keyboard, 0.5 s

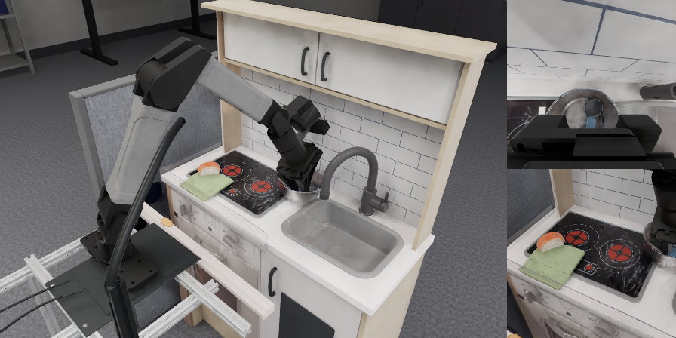R 118 591 824, 44 86 27, 72 -16 -68, 28. Camera 682, 0 54 84, 100 0 0

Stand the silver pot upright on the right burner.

> a15 r49 w21 i12 l12
